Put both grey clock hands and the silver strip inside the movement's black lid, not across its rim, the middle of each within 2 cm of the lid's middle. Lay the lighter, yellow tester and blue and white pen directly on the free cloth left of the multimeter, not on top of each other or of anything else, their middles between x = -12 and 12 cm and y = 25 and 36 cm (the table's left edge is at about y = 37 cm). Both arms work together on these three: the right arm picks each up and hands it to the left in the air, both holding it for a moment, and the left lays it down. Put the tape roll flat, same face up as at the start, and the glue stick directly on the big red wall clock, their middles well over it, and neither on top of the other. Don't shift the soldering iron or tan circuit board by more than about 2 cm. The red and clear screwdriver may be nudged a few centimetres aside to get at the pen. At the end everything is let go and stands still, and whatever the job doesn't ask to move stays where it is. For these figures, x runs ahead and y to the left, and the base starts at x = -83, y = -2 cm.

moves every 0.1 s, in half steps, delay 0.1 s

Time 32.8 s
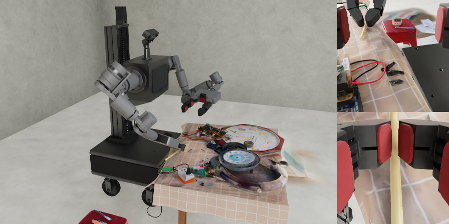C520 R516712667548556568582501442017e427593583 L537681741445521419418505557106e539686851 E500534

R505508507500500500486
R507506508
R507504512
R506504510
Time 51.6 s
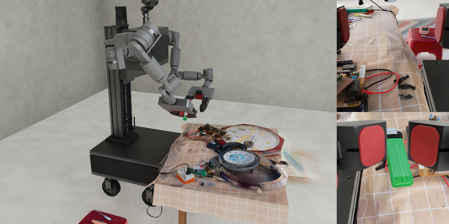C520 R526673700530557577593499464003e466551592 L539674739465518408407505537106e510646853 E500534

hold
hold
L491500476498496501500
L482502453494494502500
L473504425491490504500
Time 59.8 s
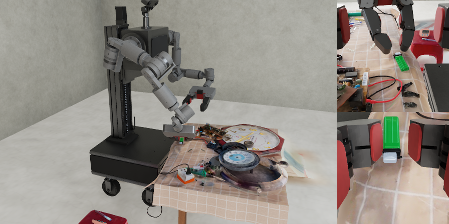C520 R520710692510558581599500487044e479583602 L539672735464517408407505538106e517643865 E500534

R499516513
R500512515500500500506
R501508508500500500492
R501506502500500500481
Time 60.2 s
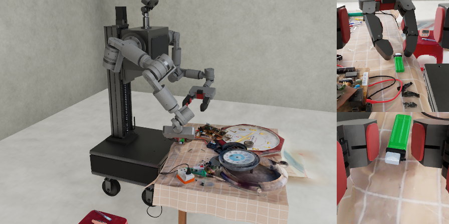C520 R519712695510558581599500488035e479586603 L539672735464517408407505538106e517643865 E500534

R500506500500500500486
R500506500500500500476
R503504503
R500504500
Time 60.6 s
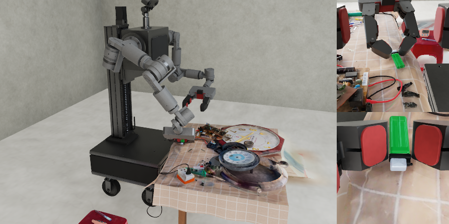C520 R520714694510558580599499488003e479587604 L539672735464517408407505538106e517643865 E500534

hold
hold
hold
R500502500
R499482498
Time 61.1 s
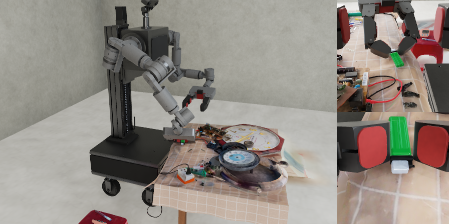C520 R520715694511558580599499488003e479587604 L539672735464517408407505538106e517643865 E500534

R500462496
R502450493
R503442490
R505440491
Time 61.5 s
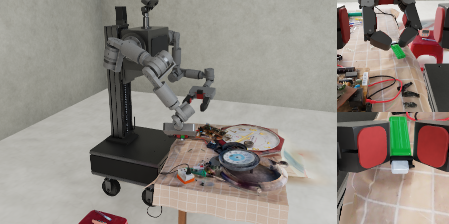C520 R520707695510557581599499489003e479582602 L539672735464517408407505538106e517643865 E500534

R503440492
R502466495
R503492497
hold
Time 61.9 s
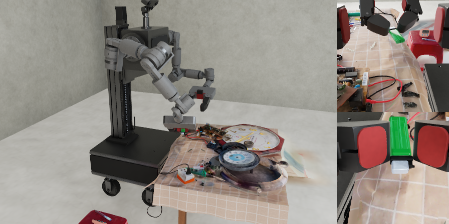C520 R520696694510558581599499488003e478571599 L539672735464517408407505538106e517643865 E500534

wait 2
R506474504500508500498
R512446508500516500498
R520420512500526500498
R530406510500532500498
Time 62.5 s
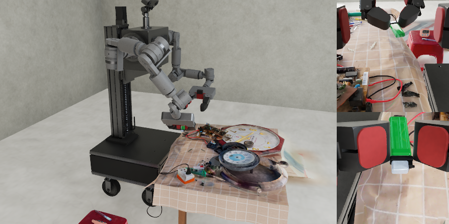C520 R521689695516558580598500481003e474564596 L539672735464517408407505537106e517643865 E500534

R526420507500526500498
R523438504499520498498
R513468499499510498498
R503490501
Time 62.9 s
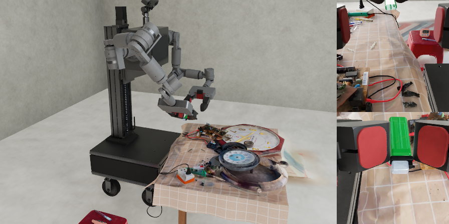C520 R525674697529557576594499465003e465551592 L539672735464517408407505537106e516643865 E500534

hold
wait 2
L492502473496500501500
L484506448494498502500
L477506423491498504500
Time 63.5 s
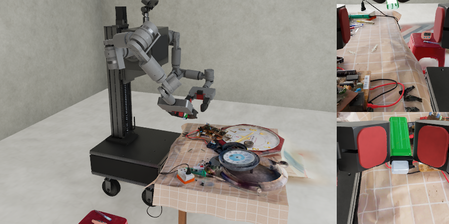C520 R525673697530557576593499464003e464550592 L539672731465515408407505536106e516644863 E500534

L471508408489498504500
L474508416493498503489
L477506430496498501489
L481506441498498501485
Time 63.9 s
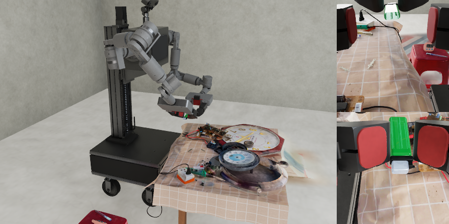C520 R525673697530557576593499464003e465550592 L533674715465509407406505535089e513647852 E500534

L482504449500500500492
L485504456500500500490
L487504462500500500469
L493502477500500500487
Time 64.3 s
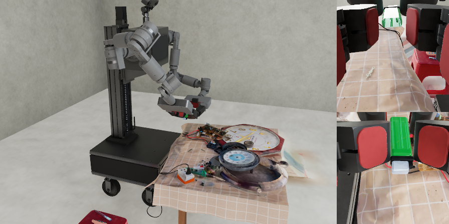C520 R526673697530558576593499464003e465550592 L529675704466508406406504535044e511647846 E500534

L498500488500500500489
L497502493500500500476
L498502494500500500470
L498502494501500497489
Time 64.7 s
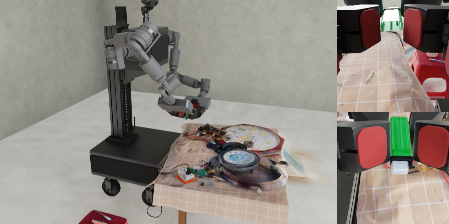C520 R526673697530557576593499464003e465550592 L528675701466508406406504535019e511647843 E500534

L500500494
L498502494
L499502496e509498507
Le511498511
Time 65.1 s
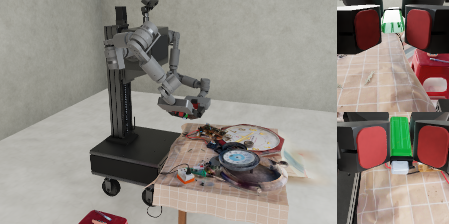C520 R525673697530557576593499464003e465550592 L528675700466508406406505535005e511647843 E500534

hold
hold
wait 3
R496496491500500500540
R493492481500500500540
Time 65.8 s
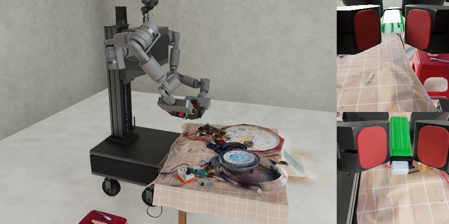C520 R525673697530558576593499464010e464550592 L528675699466509406406505535003e512647844 E500534

R500500500500500500540 L500500500
R500500500500500500540 L500500500
R497500493500500500540
R499498498500500500529
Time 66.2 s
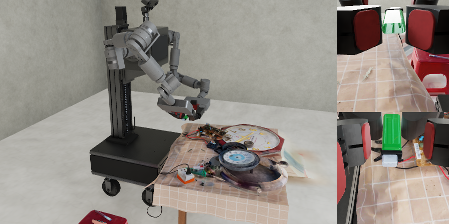C520 R525673695530558576593499463086e463549592 L527677700465510407407506535003e512647844 E500534

R500500500500500500514
hold
hold
hold
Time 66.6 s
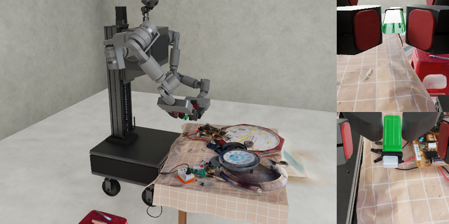C520 R525673695530558576593499463106e463549591 L527677700465510407407506535003e512647845 E500534

R493492483 L509500529
R487486466 L517500556
R484480453 L528502571502498499497
R480476443 L535504574
R488490453504510494500 L553510580504484500497
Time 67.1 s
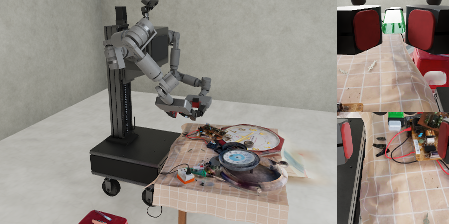C520 R523670689530558576593500464106e459546590 L531677709466510406406506534003e513647850 E500534

R497506465511520489500 L570514586508468499497
R497516458518532485500 L575520589511464502497
R499520449521540481500 L577524588513466501497
R499524442523544482500 L578522586513466499497
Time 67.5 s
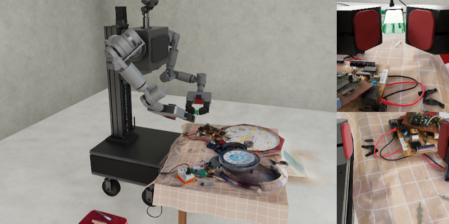C520 R521671679547547575586496448106e441558582 L547679730487515402401504514003e499645864 E500534

R495526442523544482500 L578520586511466502497
R492528441523546482500 L579522587511466502497
R495528442523544482500 L578520586511466500497e432486501
R494528440516546487500 L577528582511462500497e427486483
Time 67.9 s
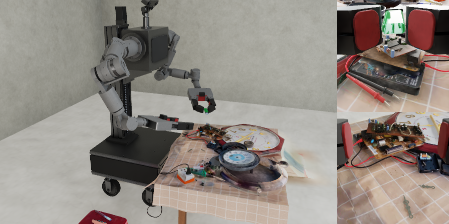C520 R521676667575526561564496423106e423582581 L565683748512523404401504488003e486642871 E500534

R494528440512550491500 L575538578513460501498
R497526437506552493500 L555554554509476501498
R497526437502552495500 L536566531503492501498
R497530437503552497500 L520570507
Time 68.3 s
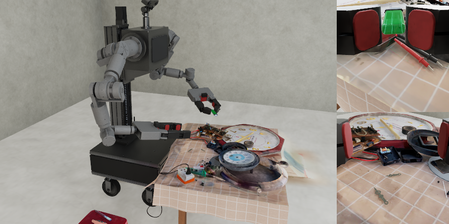C520 R520681655594516531532498405106e417603589 L578693762533530410406504467003e475640868 E500534

R495530438503552497500 L510576494e525516469
R495528438503552501500 L506562493e521514471
R496528439505552502500 L503546492
R497528441507548512500 L503534497
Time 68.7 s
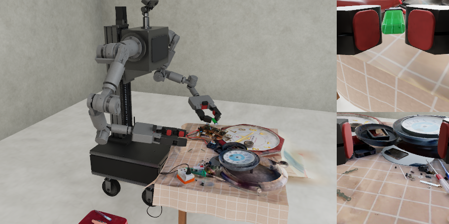C520 R520686641599515494494499400106e411620602 L580708762532531410405504468003e481643864 E500534

R496522446512546519500 L504526499
R495526444513546523500 L501510502500498500540
R497526443513546523500e514540546 L500496504500498500540
R495528444511546524500e525544553 L495486508500500500520
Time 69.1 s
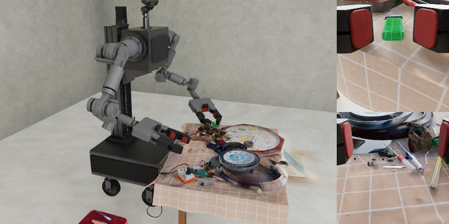C520 R520690630590527465463503407106e407628611 L581712761533531411406505467026e484644862 E500534

R497526448512546521500 L494478513
R497518460510534515500 L495464515
R498514468507524512500 L494454513502500499510
R500506483503514507500 L494440511502500499538
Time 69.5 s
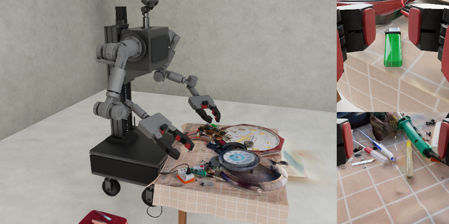C520 R520695619569543442435503424106e413637623 L580704763533530410406504467049e480642864 E500534

R499502496 L494430511500500500534
L495438509500500500534
L497450508500500500522
L498476505500500500507
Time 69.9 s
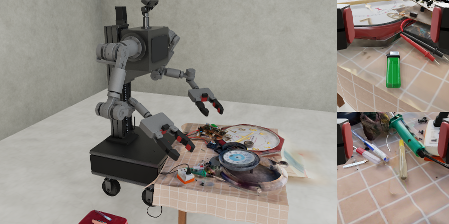C520 R520695617566545439432502427106e415638625 L580691765533529410406504466103e475640868 E500534

L499494503
hold
hold
hold
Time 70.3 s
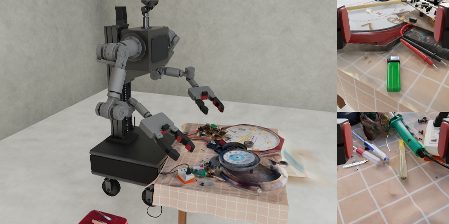C520 R520695617566545439432502427106e415638625 L579688765534529410406505466106e474639869 E500534

R497516497500500500460 L497470499
R492530497500498500460 L497440497
R490536495501498502477 L470444477498516501500
R490536497501498502480 L445454459496530500500
R492534497500500500517 L426470443492540501500
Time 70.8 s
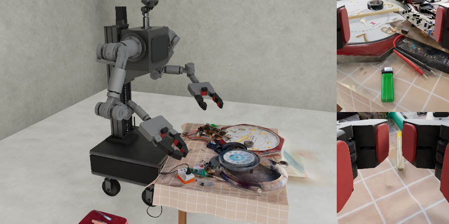C520 R518701617566545440432501426034e414638625 L575679763527530408404505473106e477639872 E500534

R494536496500500500500 L414482433491546499500e589520504
R500534494501498502509 L411486430491548499500e597520490
R506528493500500500506 L413484431491548499500
R510524492 L412484433491546499500
